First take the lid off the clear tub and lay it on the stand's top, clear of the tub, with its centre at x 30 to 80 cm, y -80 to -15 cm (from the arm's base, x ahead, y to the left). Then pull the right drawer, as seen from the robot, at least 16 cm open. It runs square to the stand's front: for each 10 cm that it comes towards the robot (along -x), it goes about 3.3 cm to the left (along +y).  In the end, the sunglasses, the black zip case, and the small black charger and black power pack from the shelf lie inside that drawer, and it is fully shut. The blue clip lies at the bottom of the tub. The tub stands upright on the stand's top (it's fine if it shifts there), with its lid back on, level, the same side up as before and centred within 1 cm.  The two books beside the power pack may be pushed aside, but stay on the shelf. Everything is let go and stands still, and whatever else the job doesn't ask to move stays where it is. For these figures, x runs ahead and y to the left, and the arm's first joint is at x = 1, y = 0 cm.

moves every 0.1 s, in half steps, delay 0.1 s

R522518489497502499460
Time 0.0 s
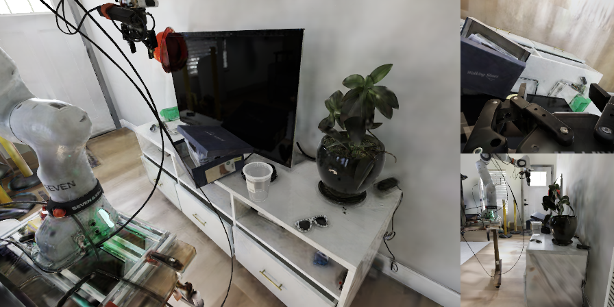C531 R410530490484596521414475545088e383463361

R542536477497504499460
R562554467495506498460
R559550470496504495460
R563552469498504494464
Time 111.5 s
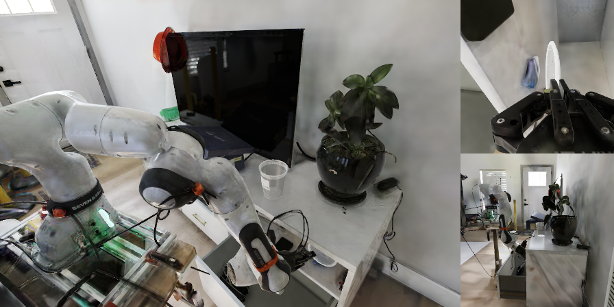C531 R564703382587533537533406505007e462574358

R484516502
R473510502498498501494
R457506506
R442500510496496500494
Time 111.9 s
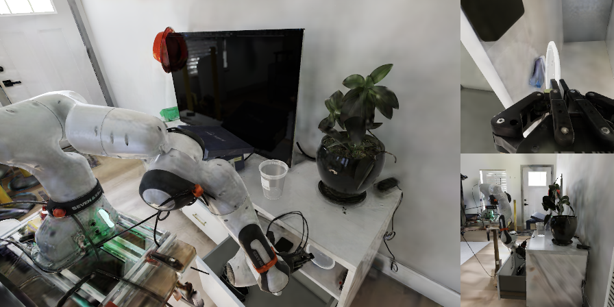C531 R562706382586535537536407505007e461574358

R430494513495494498494
R416494511493492498494
R428492509493494498494
R428490507494494500494
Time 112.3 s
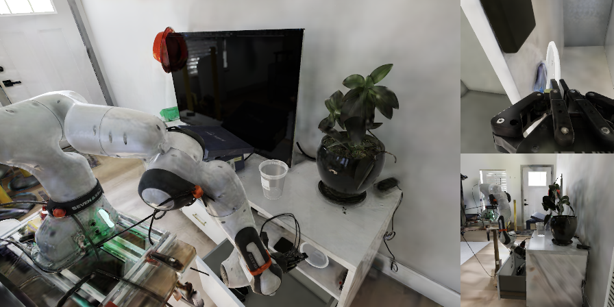C531 R556707384586533538534406506007e462573357

R429490506494494500494
R432490507494494500494
R444490505494496500494
R448490503494496500494
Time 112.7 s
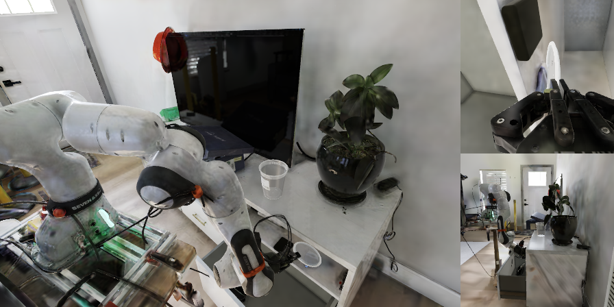C531 R550707385586533540533406508007e462571356

R451490502494496500494
R451490502494496500494
R454490503494496500494
R454490503494498500494
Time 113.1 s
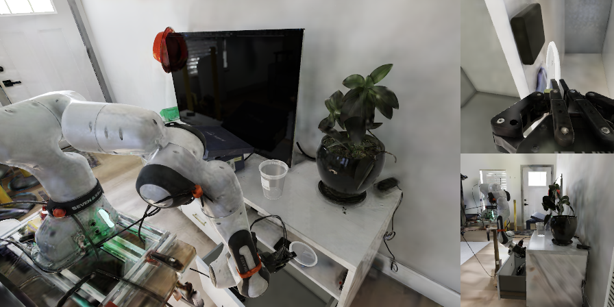C531 R547707386585534540533406509007e463570355

R454490503494498500494
R458490502494498500494
R463490499494498500494
R469490497494498500494
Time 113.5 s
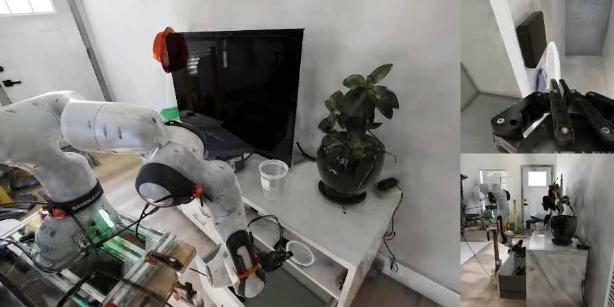C531 R544707386585534541533406509007e463569355

R473490498494498500494
R475492497494498500494
R477492496
R477492496
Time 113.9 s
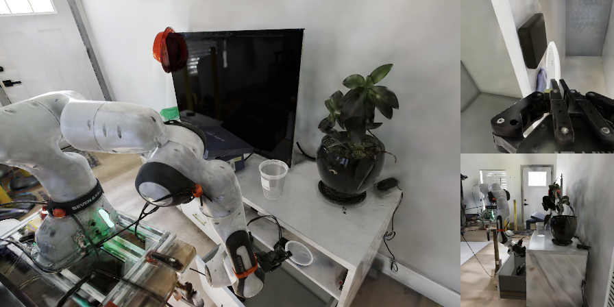C531 R543707387585534541533406510007e463568355

R480492497
R484492498
R489494500
R498496501
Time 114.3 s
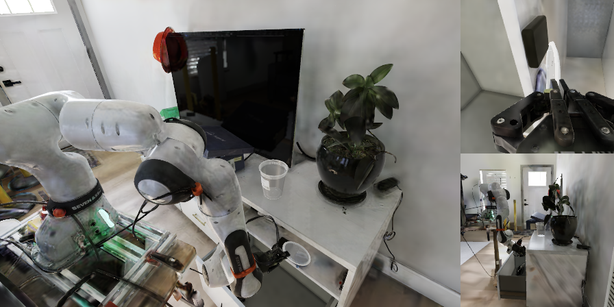C531 R540706386584536541534407512007e464566354

R503496501
R507496502
R509498501
R509498501
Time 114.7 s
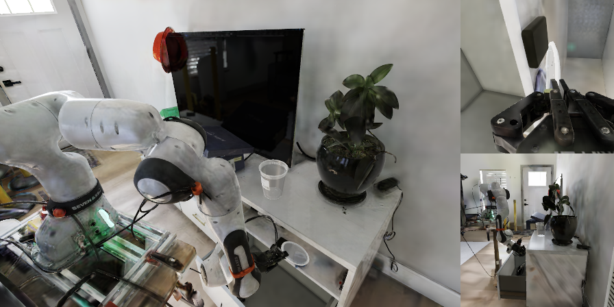C531 R539706386584536541534407513007e464565354

R508498499
R506500500
R506500500
R504502500
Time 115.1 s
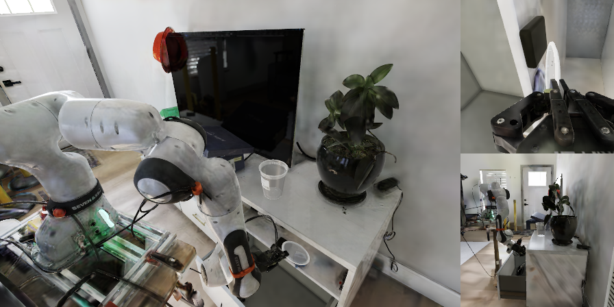C531 R540705386584535541533406513007e464565354

R504502500
R504502500
R504478509499500496494
R503454518498498494494
R490452547495488487494
R475456572491478482494
R468470571491476482494
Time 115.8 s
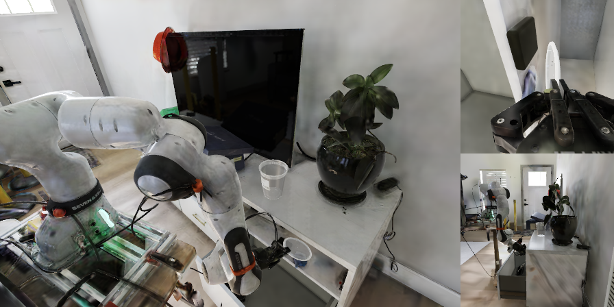C531 R541701389585532542528405514007e464563354

R458482585488470481494
R454488591487466477494
R458492579487468479494
R454498580487466477494e501518547
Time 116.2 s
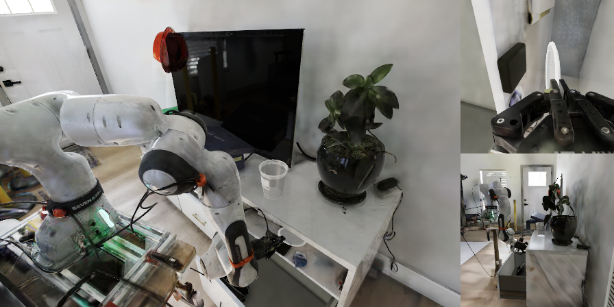C531 R537697401582525551514404523007e465563359

R449504584486464475494e497524553
R453508577487468479494
R449510584489464477494
R446508588488462475494
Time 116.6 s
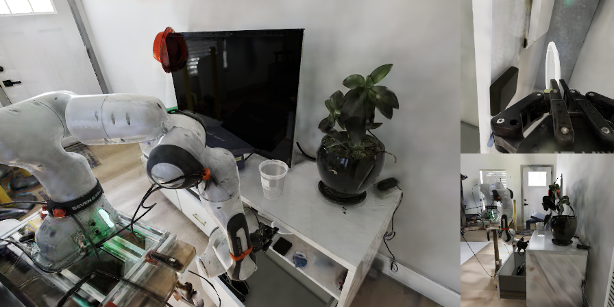C531 R533697411578520559502405530007e465565364

R456510569489468477494
R453510572488466475494
R449510578488462470494
R455510567490466476494
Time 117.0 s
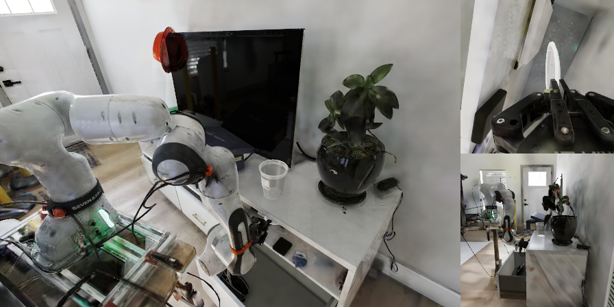C531 R527696421572515568487407535007e465567369

R457512575489466477494
R458514585486464475494
R464512577487466479494e486526553
R475514585486468480494e487522559
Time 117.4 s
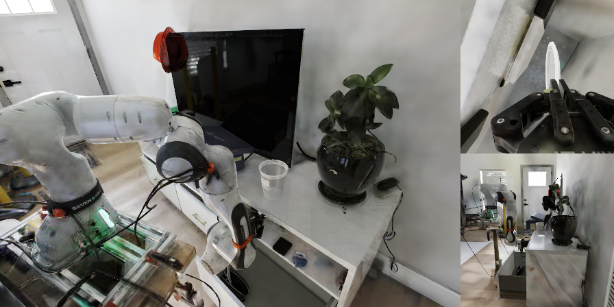C531 R523696431564512576472412538007e464569374

R485514592484468482494
R491516585485472484494
R504518580486476491494
R513518570488482496494
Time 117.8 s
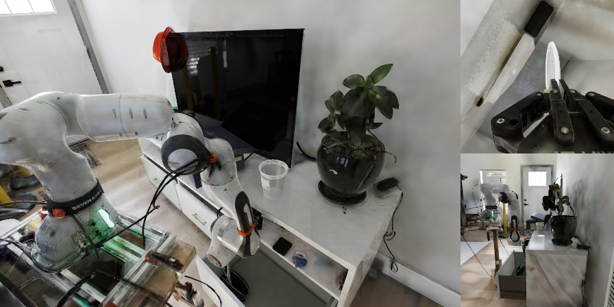C531 R521695444555512583459418539007e463570382

R517518560488486498494
R512518542492490501494
R510518537494492502494
R511518532495494504494
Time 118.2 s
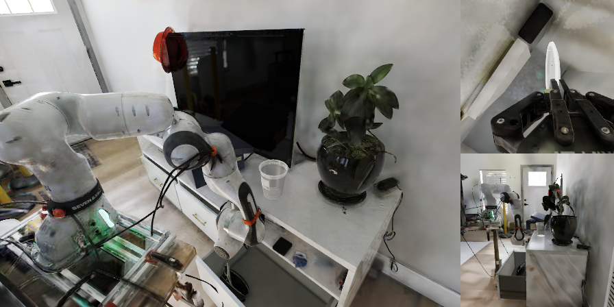C531 R524696451551515585455420541007e462570387

R510518531496496506494
R510516531496496506494
R510516531498496505494
R509516529498498505494
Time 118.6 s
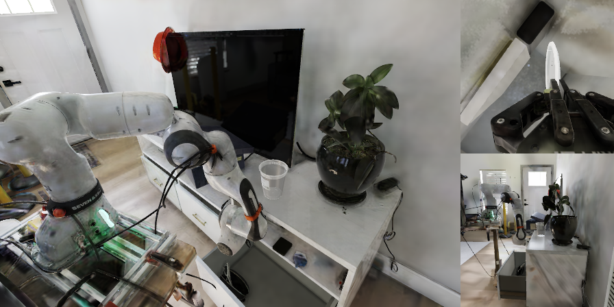C531 R525696454550516585454421541007e461570388

R511516528498498505494
R510516526498498505494
R509514522498498507494
R505514517498500507494e491512516
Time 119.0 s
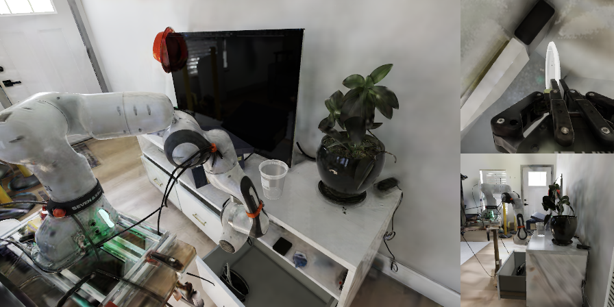C531 R526696456549517586454422542007e461570389

R503514514
R503514512
R502514510
R501514508
